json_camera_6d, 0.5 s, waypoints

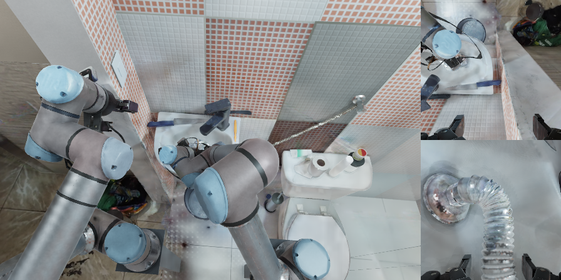R -13 84 1229, 50 9 86, 73 -59 -36, 68. L -292 -99 799, 4 3 100, -100 -7 4, 88. Camera 1069, 0 -49 -87
{"right": {"position": [-0.013, 0.084, 1.229], "rotation": [-0.473, -0.804, 0.361, 0.727, -0.587, -0.356], "gripper": 0.068}, "left": {"position": [-0.292, -0.099, 0.799], "rotation": [-0.070, 0.997, -0.032, -0.997, -0.068, 0.040], "gripper": 0.088}}

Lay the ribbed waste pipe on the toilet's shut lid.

{"right": {"position": [-0.009, 0.084, 1.235], "rotation": [-0.470, -0.805, 0.361, 0.728, -0.586, -0.357], "gripper": 0.068}, "left": {"position": [-0.292, -0.099, 0.799], "rotation": [-0.070, 0.997, -0.032, -0.997, -0.068, 0.040], "gripper": 0.088}}
